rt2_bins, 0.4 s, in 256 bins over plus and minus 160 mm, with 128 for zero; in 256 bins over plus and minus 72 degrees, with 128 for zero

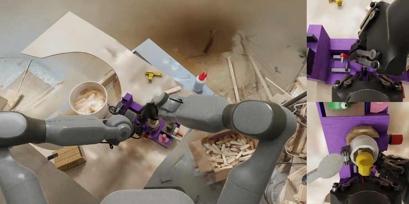R 518 15 68, 30 45 -84, -84 54 -1, 6. L 483 1 22, 40 -23 -89, -53 -85 -2, 12. Camera 70 -43 1113, 44 -2 -90, -3 -100 1

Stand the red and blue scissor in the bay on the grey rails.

0 128 128 128 128 128 128 196 127 129 127 128 129 128 177
